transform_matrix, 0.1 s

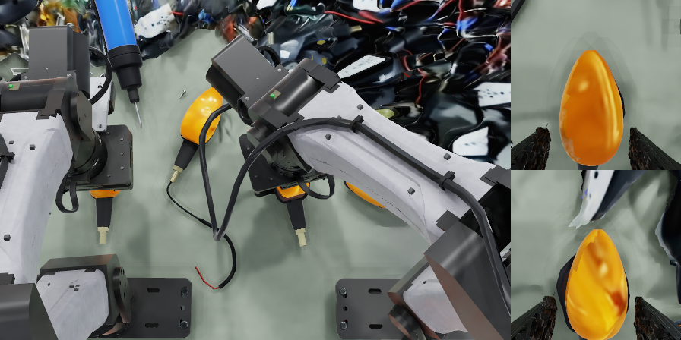R 163 -30 39, -1 0 -100, 28 -96 0, 53. L 156 196 39, -2 0 -100, 6 -100 0, 53. Camera -10 2 882, 20 1 -98, 0 -100 -1
right matrix: 0.961 0.277 -0.011 0.163 0.277 -0.961 -0.002 -0.030 -0.011 -0.001 -1.000 0.039; gripper: 0.053
left matrix: 0.998 0.059 -0.022 0.156 0.059 -0.998 -0.004 0.196 -0.022 0.002 -1.000 0.039; gripper: 0.053

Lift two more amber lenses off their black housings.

right matrix: 0.961 0.277 -0.009 0.163 0.277 -0.961 -0.004 -0.031 -0.010 0.001 -1.000 0.039; gripper: 0.054
left matrix: 0.998 0.069 -0.009 0.162 0.069 -0.998 0.004 0.195 -0.008 -0.004 -1.000 0.038; gripper: 0.054
